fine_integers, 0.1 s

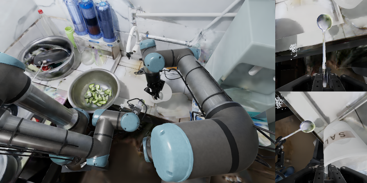R 268 -182 189, -43 -19 -88, 51 -86 -6, 10. L 170 -30 77, 34 0 -94, -49 -86 -18, 12. Camera -131 -43 930, 51 -4 -86, -6 -100 1
26753,-18151,18899,28675,8092,-7348,962,16958,-3019,7676,-28960,8102,-5155,1231

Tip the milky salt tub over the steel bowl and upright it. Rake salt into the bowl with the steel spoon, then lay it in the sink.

29562,-11166,22369,32461,3507,-5586,0,16455,688,11094,-29506,5703,-4353,0
